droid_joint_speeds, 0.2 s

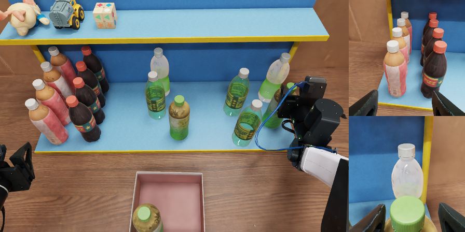R joints -19 99 45 44 -13 -1, 476 -373 206, 98 -10 -15, -10 -99 -1, 50. L joints 33 35 34 -18 26 9, 261 331 276, 95 9 -29, 10 -100 0, 50. Camera 24 -21 741, 56 0 -83, -2 -100 -1

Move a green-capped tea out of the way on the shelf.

[0.00, 0.01, 0.00, 0.01, 0.00, 0.00, 0.45, 0.00, 0.00, 0.00, 0.00, 0.00, 0.00, 0.46]
